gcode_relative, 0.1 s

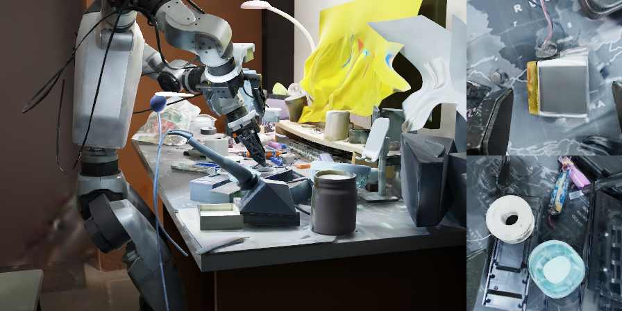R 208 -330 166, 41 50 -77, 77 -64 -1, 81. L 310 -136 32, 44 -16 -88, -33 -94 0, 55. Camera -53 -1341 273, 23 96 -18, 97 -24 -1

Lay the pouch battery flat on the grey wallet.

T1 G91 G1 X-0.5 Y-0.2 Z-0.7 A0.0 B0.1 C0.0 S82.0
T2 G91 G1 X-0.5 Y-0.8 Z-1.9 A-0.2 B-0.1 C0.4 S54.9
